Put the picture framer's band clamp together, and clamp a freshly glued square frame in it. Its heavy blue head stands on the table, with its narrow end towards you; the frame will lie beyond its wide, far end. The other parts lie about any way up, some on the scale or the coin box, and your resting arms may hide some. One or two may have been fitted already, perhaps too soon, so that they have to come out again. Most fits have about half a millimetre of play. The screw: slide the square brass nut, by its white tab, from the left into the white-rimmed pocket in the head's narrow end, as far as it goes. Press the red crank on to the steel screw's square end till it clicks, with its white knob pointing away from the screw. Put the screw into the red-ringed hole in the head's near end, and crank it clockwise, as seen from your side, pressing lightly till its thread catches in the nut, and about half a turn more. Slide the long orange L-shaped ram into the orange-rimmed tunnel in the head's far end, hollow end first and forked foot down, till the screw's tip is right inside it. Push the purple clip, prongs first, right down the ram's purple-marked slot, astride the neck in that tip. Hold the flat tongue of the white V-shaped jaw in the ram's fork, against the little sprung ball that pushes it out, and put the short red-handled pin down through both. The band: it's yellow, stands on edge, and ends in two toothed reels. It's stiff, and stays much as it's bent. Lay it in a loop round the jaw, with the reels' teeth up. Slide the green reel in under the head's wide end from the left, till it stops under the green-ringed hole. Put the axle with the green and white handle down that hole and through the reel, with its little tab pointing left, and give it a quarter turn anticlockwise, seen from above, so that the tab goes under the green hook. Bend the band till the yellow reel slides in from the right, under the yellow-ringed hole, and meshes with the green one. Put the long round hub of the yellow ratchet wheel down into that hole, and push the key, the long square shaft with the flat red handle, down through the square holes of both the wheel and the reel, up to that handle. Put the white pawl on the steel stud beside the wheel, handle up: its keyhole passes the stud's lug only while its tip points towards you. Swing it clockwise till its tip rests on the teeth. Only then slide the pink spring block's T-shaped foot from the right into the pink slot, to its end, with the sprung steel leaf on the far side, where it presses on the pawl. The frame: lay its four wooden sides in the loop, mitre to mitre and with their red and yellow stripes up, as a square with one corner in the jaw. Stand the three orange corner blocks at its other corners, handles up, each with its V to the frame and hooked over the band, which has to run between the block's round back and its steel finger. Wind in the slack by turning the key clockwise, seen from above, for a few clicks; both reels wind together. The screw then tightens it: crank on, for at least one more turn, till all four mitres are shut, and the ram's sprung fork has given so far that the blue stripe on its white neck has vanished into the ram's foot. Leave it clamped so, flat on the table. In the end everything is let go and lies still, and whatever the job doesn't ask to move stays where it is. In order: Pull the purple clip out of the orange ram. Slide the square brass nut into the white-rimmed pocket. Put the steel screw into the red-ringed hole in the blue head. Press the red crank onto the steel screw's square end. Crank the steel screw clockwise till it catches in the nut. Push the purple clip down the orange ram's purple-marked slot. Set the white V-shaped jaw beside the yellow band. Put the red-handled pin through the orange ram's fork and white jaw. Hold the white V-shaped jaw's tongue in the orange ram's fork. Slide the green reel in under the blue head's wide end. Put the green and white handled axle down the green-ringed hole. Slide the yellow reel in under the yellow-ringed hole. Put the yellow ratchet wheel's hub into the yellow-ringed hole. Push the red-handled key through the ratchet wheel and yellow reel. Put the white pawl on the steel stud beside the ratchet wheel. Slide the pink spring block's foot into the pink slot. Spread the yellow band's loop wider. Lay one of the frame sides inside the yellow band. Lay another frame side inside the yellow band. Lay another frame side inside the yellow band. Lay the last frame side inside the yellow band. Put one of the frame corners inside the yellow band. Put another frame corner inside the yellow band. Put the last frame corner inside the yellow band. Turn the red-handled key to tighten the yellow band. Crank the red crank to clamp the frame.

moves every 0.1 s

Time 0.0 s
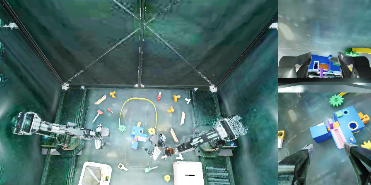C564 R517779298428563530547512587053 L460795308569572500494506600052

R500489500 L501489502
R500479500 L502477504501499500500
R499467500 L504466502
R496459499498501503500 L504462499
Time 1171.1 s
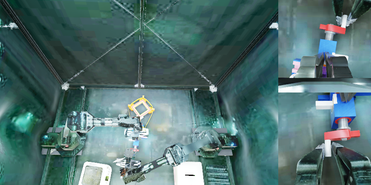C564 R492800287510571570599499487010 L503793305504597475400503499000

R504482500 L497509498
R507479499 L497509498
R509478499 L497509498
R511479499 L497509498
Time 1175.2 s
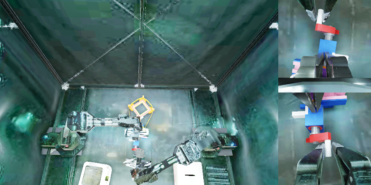C564 R506794286507571571599503488010 L503793305504597475400504499000

R505517501500500496491 L496509499
R505517501500500496491 L496509499
R505517501500500496491 L496509499
R505517501500500496491 L496509499
R505517501500500496491 L496509499
R506517501500501496491 L496509499
R506517501500501496491 L496509499
R505517501500500496491 L496509499
R505517501500500496491 L496509499
R506517501500500496491 L496509499
R506517501500500496491 L496509499
R505519500500500496491 L496509499
R504521499500500496491 L496509499
R504522499500500497491 L496509499
R503523499499500497491 L496509499
R503525499499500497491 L496509499
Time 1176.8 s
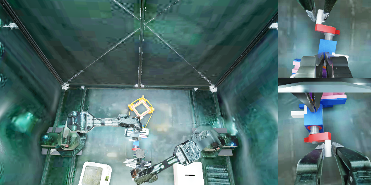C564 R507795286507570571599502487010 L503793305504597475400504499000

R502526500500500496491 L496509499
R501526500499499497491 L496509499
R500526500499499497491 L496509499
R498526501 L496509499
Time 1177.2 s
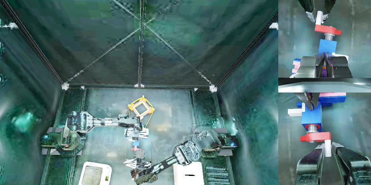C564 R507797286509570571599501487010 L503793305504597474400504499000

R496526501 L496509499
R495523501 L497509499
R494519501 L497509499
R494516500 L497508499
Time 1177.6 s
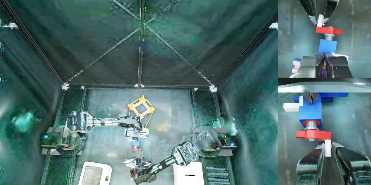C564 R507801286510570571599500487010 L503793305504597474400504499000

R495512500 L496509499
R496511500 L496509499
R496510500 L497509499
R496510500 L497509499
R496510500 L497508499
R497509500 L496509499
R497509500 L496509499
R497509500 L497509499
R497509500 L497509499
R497509500 L497508499
R497509500 L496509499
R497509500 L496509499
R495510500 L497509499
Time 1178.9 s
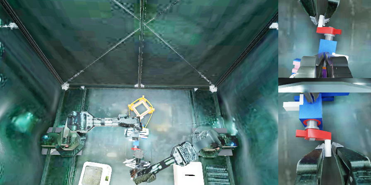C564 R506802286510570571599500487010 L503793305504597474400504499000

R492511501 L497509499
R491512501 L497508499
R491512501 L497509499
R491512501 L497509499
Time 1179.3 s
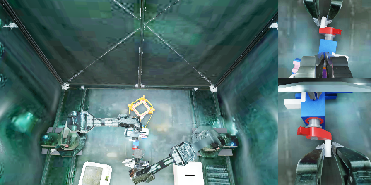C564 R505803286510570570599499486010 L503793305504597474400503499000

R491510501 L497509499
R490509501 L497509499
R490508501 L497509499
R490507501 L497509499
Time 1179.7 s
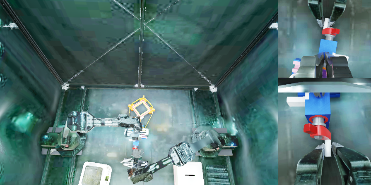C564 R503805287510571570599499486010 L503793305504597474400503499000

R489506501 L497509499
R490505501 L497509499
R489505500 L497509499
R489503501 L497509499
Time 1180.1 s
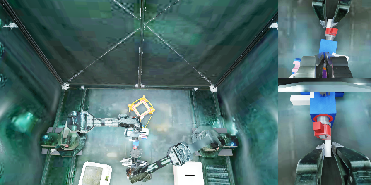C564 R501806287511571570599499486010 L503793305504597474400503499000

R489503501500499501491 L497509499
R491503501 L496509500
R493502500 L496509500
R494502500 L497508500
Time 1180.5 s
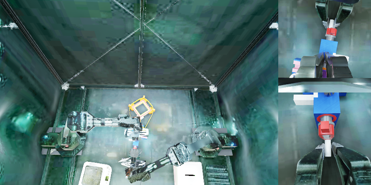C564 R500806287511571570599499486010 L503793305504597474400503499000

R494502500 L497509500
R495502500 L497509500
R495502500 L497509500
R496502500 L497509500
R496502500 L497509500
R496502500 L497509500
R496502500 L497509500
R496502500 L497509500
R496502500 L497509500
R496501499 L497509500
R497502499 L497509500
R497502499 L497509500
R497501499 L497509500
R497502499 L497509500
R498501498500499500521 L497509500
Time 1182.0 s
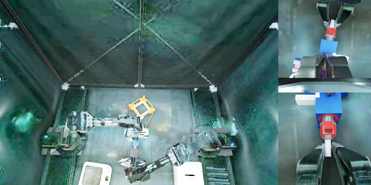C564 R499806288510571570599499486012 L503793305504597474400503499000

R499500498500499500521 L497509500
R499499497500500500516 L497509500
R501500499 L497509500
R502500499 L497509500
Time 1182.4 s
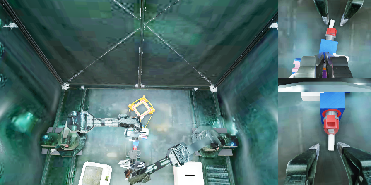C564 R497805285507572569599501489029 L503793305504597474400503499000

R503502498502502498500 L497509500
R504502498501502498500 L497509500
R504503498501502498500 L497509500
R503502498501502498500 L497509500
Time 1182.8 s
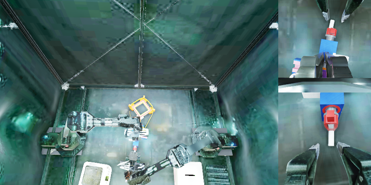C564 R497804283507571570599502489029 L503793305504597474400503499000

R503502498501502497500 L497509500
R503502498501502497500 L497509500
R504503501501502498500 L497509500
R505504503 L497509500
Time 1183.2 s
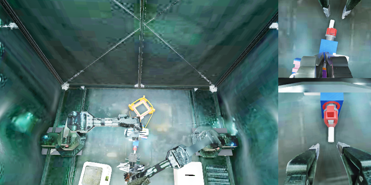C564 R497803281507571570599501489029 L503793305504597474400503499000

R505504504501502498500 L497509500
R505504505501502497500 L497509500
R505504505501502497500 L497509500
R505504505501502498500 L497509500
R504504505501502498500 L497509500
R504504505501502498500 L497509500
R505504505501502498500 L497509500
R505504505501502498500 L497509500
R505504505501502498500 L497509500
R505504505501502497500 L497509500
R505504505501502497500 L497509500
R505504505501502498500 L497500499
R504504505501502498500 L496492499500501502500
R504504505501502498500 L496484499
R505504505501502498500 L500477500
